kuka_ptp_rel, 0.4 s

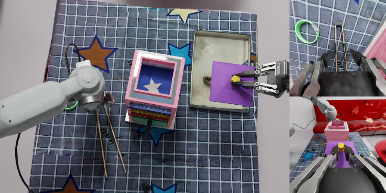R joints -36 19 1 86 50 -1 -78, 429 -227 309, 9 91 -41, 100 -10 0, 20. L joints 5 -45 55 -100 -146 16 -74, 400 168 35, 0 1 -100, 28 -96 -1, 61. Camera 137 3 1155, 27 1 -96, 4 -100 0

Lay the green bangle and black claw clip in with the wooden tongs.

R: GRIP(0.0)
L: PTP_REL {A1 -0.45, A2 -0.31, A3 1.96, A4 1.07, A5 0.37, A6 -0.32, A7 1.93}
L: GRIP(62.0)
